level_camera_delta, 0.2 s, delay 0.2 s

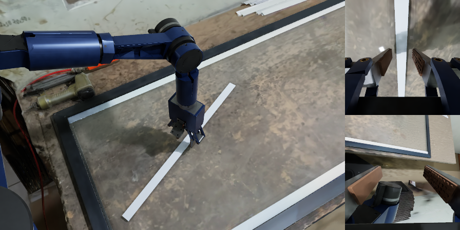R 756 429 176, -3 83 56, 85 -28 46, 75. L 14 722 384, 0 100 0, -81 0 59, 41. Camera 754, -3 84 54, 100 4 0

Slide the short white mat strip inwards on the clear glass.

R501499502500500500500 L501504499500500500501
